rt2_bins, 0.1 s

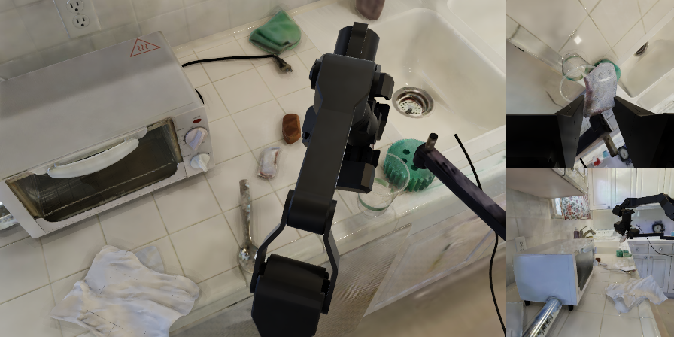R 380 -347 176, 7 -47 -88, 77 -54 35, 31. Camera -8 -22 808, 54 -16 -82, -32 -95 -2

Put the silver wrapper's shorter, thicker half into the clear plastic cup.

0 124 122 127 126 140 142 179
